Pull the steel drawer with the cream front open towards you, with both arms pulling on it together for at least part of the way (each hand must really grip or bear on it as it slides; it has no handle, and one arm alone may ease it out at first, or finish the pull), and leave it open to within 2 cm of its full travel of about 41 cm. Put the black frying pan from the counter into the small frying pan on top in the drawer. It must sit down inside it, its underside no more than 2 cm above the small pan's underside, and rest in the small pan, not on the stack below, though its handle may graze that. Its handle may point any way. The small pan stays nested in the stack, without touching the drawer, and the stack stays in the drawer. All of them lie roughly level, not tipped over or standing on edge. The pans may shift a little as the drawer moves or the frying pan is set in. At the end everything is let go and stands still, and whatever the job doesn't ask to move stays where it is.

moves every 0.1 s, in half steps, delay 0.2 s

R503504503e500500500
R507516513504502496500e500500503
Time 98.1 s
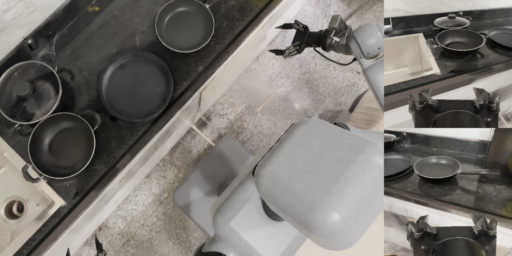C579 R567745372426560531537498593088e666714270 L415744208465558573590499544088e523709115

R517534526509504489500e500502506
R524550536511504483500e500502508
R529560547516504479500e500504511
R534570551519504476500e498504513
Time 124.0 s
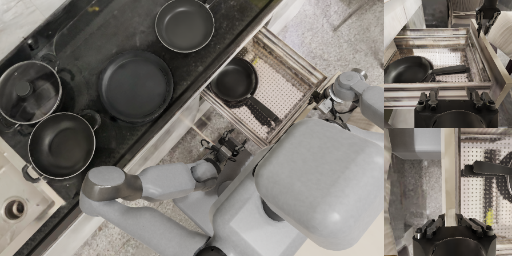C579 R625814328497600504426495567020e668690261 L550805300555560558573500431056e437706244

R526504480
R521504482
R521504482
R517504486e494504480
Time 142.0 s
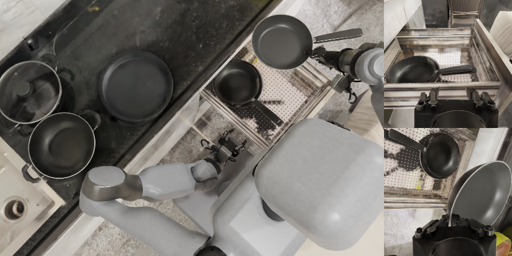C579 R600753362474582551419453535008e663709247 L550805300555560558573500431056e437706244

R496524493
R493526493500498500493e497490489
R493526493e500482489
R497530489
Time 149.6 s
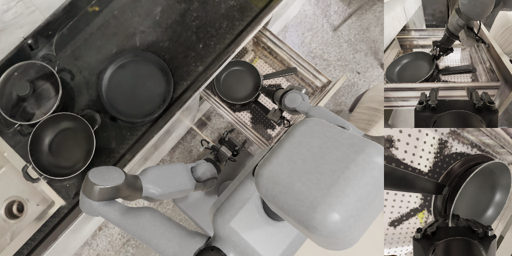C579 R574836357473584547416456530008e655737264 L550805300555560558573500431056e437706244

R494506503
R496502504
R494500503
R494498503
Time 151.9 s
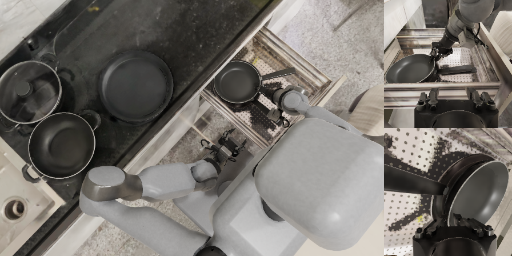C579 R574836358473583548416455530014e655738264 L550805300555560558573500431056e437706244

R507482484
R509480483
R507488487
R507488487500500500540
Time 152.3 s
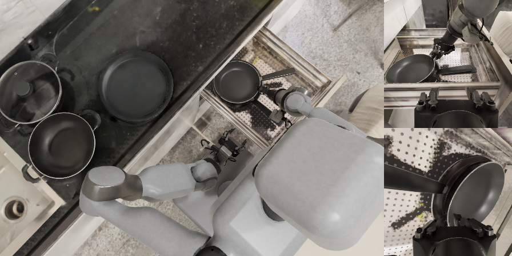C579 R575832356473583548416455530014e657735262 L550805300555560558573500431056e437706244

R509484483500502500540
R510480482499502499534
R511478483499500499516
R509476483500500500506
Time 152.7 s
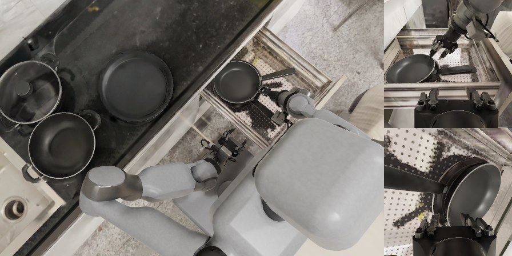C579 R576829353473583549416455530049e658731259 L550805300555560558573500431056e437706244

R510478482
R509478483
R506488489
R507486487
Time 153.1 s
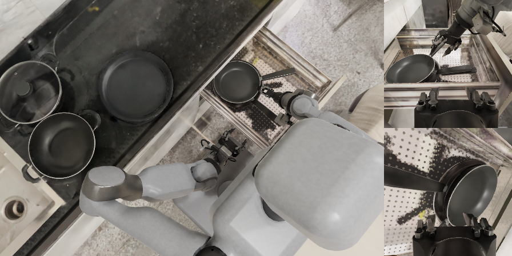C579 R578824351473583549416455530059e659727256 L550805300555560558573500431056e437706244

R510482485
R510478482
R507478482
R509480483
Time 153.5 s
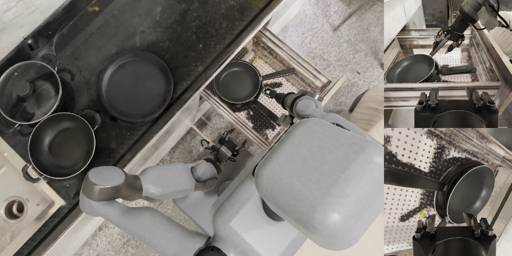C579 R579820348473583549416455530059e660723253 L550805300555560558573500431056e437706244

R509480483
R509478483
R509478483
R509484486
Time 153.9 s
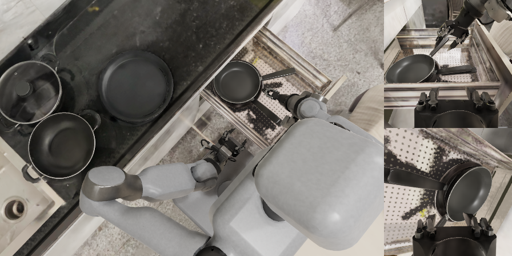C579 R581815346473583549416455530059e661718249 L550805300555560558573500431056e437706244

R504494490
R501500496
R501502496
R503504497
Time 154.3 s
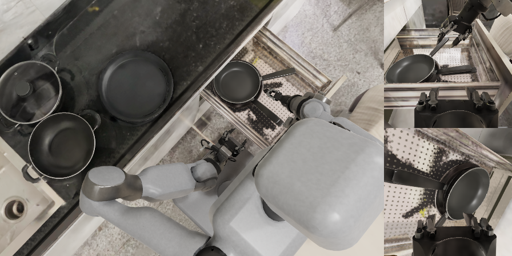C579 R582812344473583549416455530059e661715247 L550805300555560558573500431056e437706244

R503504497
R503504497
R501502496
hold
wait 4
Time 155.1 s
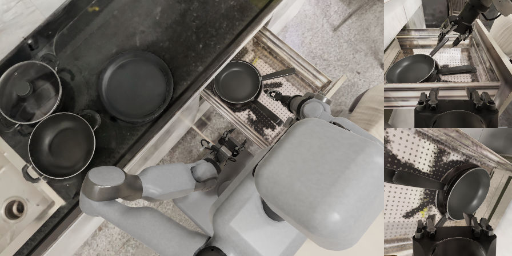C579 R582812344473583549416455530059e661715247 L550805300555560558573500431056e437706244

hold
hold
hold
hold
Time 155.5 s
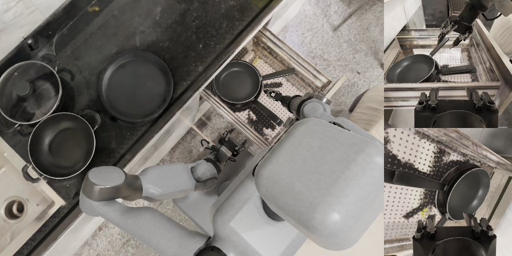C579 R582812344473583549416455530059e661715247 L550805300555560558573500431056e437706244

hold
hold
hold
hold
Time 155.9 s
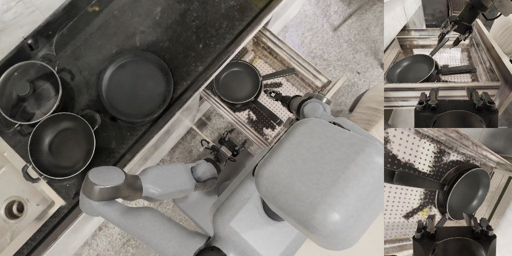C579 R582812343473583549416455530059e661715247 L550805300555560558573500431056e437706244

hold
hold
hold
hold
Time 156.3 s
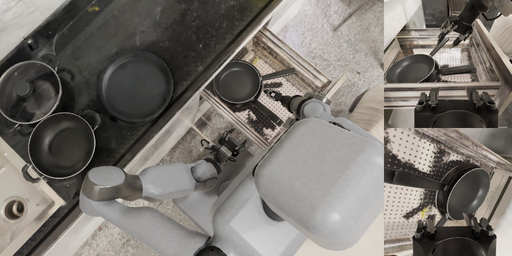C579 R582812343473583549416455530059e661715247 L550805300555560558573500431056e437706244

done
